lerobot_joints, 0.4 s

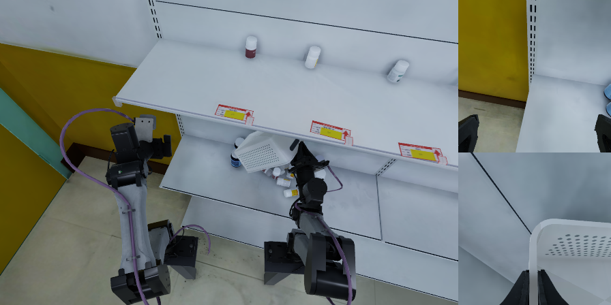R joints -5 57 5 65 -10 115, 309 -225 254, 97 10 22, 16 41 -90, 5. L joints 18 48 59 -44 16 9, 271 265 311, 85 -2 -52, -2 -100 2, 90. Camera -196 -5 964, 54 3 -84, 6 -100 0
{"right_j1.pos": -5.1, "right_j2.pos": 57.1, "right_j3.pos": 4.8, "right_j4.pos": 65.0, "right_j5.pos": -10.4, "right_j6.pos": 115.3, "right_grip.pos": 6, "left_j1.pos": 17.6, "left_j2.pos": 48.0, "left_j3.pos": 59.0, "left_j4.pos": -43.9, "left_j5.pos": 16.4, "left_j6.pos": 9.1, "left_grip.pos": 100}

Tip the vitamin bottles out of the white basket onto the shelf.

{"right_j1.pos": 1.3, "right_j2.pos": 49.5, "right_j3.pos": 9.7, "right_j4.pos": 60.6, "right_j5.pos": -16.2, "right_j6.pos": 101.3, "right_grip.pos": 0, "left_j1.pos": 17.6, "left_j2.pos": 48.0, "left_j3.pos": 59.0, "left_j4.pos": -43.9, "left_j5.pos": 16.4, "left_j6.pos": 9.1, "left_grip.pos": 100}
